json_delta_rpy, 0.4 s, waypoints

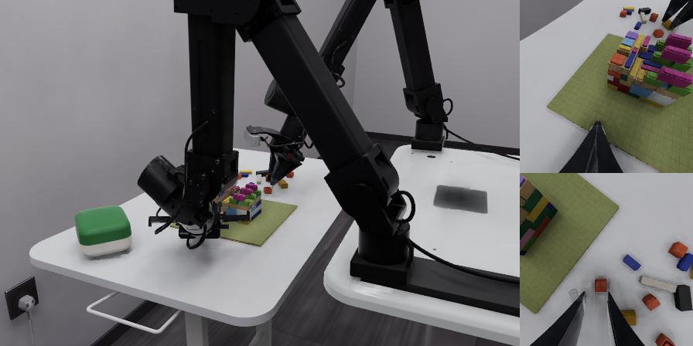R 305 -86 36, 33 26 -91, 61 -79 0, 25. L 346 156 16, 34 -75 -57, -91 -42 1, 0. Camera -72 841 409, 38 -86 -34, -91 -40 0

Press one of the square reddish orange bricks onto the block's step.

{"right": {"position": {"x": 8.1, "y": 0.2, "z": -19.8}, "rotation": {"roll": -0.4, "pitch": -0.2, "yaw": -0.2}}, "left": {"position": {"x": 0.1, "y": 0.2, "z": -0.2}, "rotation": {"roll": 0.1, "pitch": 0.0, "yaw": 0.0}}}
